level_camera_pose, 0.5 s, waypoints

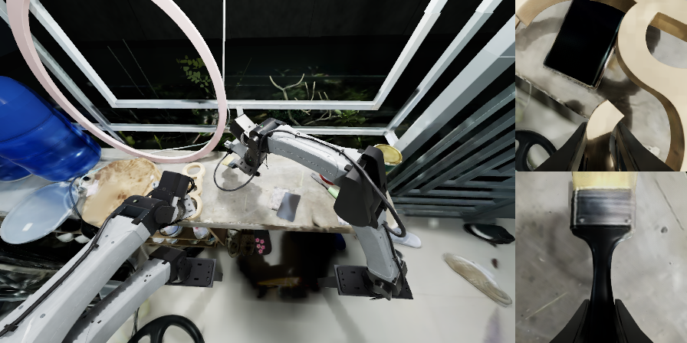R -55 506 370, -29 93 23, 57 -3 82, 19. L -284 536 217, -27 88 39, 87 5 49, 23. Camera 619, -2 82 58, 100 3 0
R486627343471593523557497582019 L429634304473588539587505549023

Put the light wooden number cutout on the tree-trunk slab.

R484629351471587540579497562000 L411626307476586544588500547000
